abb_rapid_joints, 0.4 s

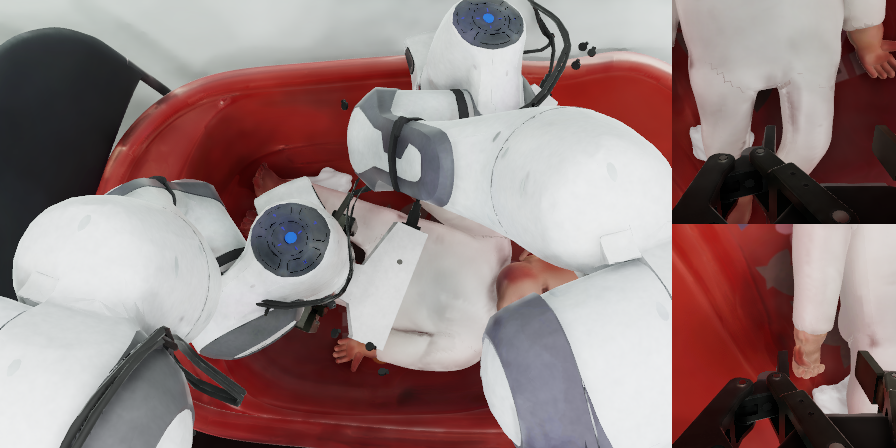R joints 18 41 -4 -109 15 147 -59, 591 -114 123, -5 8 -100, -86 50 8, 53. L joints -16 32 -7 -136 36 177 -125, 450 9 117, 15 -11 -98, -90 39 -18, 72. Camera 156 7 1269, 30 0 -95, -1 -100 0
T_ROB_R: MoveAbsJ [17.9,41.3,-4.1,-108.6,15.2,147.3,-59.3], vmax, fine, tool0;
T_ROB_R: g_MoveTo 52.7;
T_ROB_L: MoveAbsJ [-15.7,32.4,-7.4,-135.7,36.2,177.5,-125.3], vmax, fine, tool0;
T_ROB_L: g_MoveTo 72.4;

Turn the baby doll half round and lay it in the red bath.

T_ROB_R: MoveAbsJ [18.0,42.3,-4.4,-107.5,15.7,147.5,-57.4], vmax, fine, tool0;
T_ROB_R: g_MoveTo 52.4;
T_ROB_L: MoveAbsJ [-15.9,33.2,-6.7,-135.0,37.3,177.8,-124.0], vmax, fine, tool0;
T_ROB_L: g_MoveTo 72.9;
